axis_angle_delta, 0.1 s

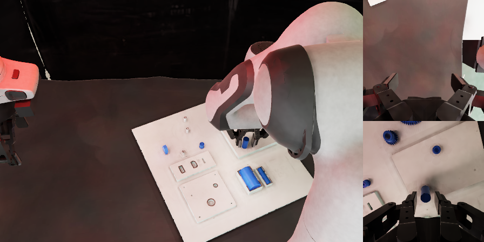R 465 -248 55, -3 0 -100, 0 -100 0, 30. L 324 256 289, -3 -3 -100, -100 -5 3, 85. Camera -128 -50 961, 59 -2 -81, -4 -100 0

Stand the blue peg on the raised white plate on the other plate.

right position: 0.5 0.0 -0.2; rotation: -0.02 -0.96 0.29 1.5; gripper: 3.0
left position: 0.0 0.0 0.0
